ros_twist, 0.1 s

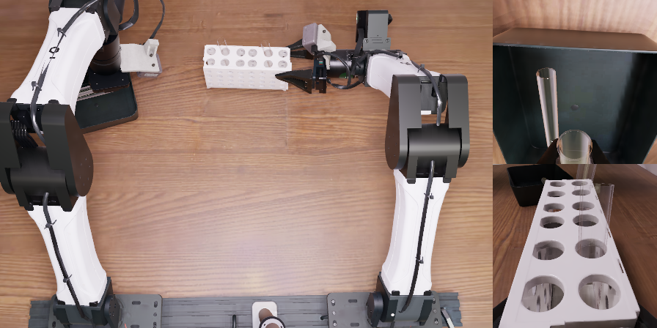R 477 -79 73, 9 98 -16, 100 -9 -1, 52. L 433 265 89, -1 24 -97, -96 -28 -6, 14. Camera 44 -11 906, 26 1 -97, -1 -100 -1

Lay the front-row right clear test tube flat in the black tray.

right_twist: {linear: {x: 0.000, y: 0.000, z: 0.000}, angular: {x: 0.00, y: 0.00, z: 0.00}}
right_gripper: {position: 0.011}
left_twist: {linear: {x: 0.001, y: 0.006, z: -0.015}, angular: {x: 0.02, y: 0.02, z: 0.01}}
left_gripper: {position: 0.000}
